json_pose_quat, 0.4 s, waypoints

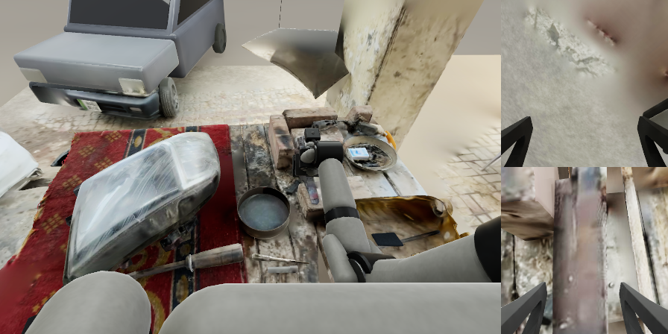R 620 -122 75, 59 0 -81, -1 -100 0, 62. L -1 542 -100, -21 33 -92, 59 -70 -39, 89. Base. Camera 63 58 666, 69 1 -72, 0 -100 -1
{"right": {"position": [0.620, -0.122, 0.075], "rotation": [0.000, 0.951, -0.005, 0.308], "gripper": 0.062}, "left": {"position": [-0.001, 0.542, -0.100], "rotation": [0.196, -0.922, -0.331, 0.044], "gripper": 0.089}, "base": [0.000, 0.000, 0.000]}

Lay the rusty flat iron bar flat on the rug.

{"right": {"position": [0.619, -0.118, 0.065], "rotation": [-0.004, 0.953, -0.004, 0.303], "gripper": 0.004}}
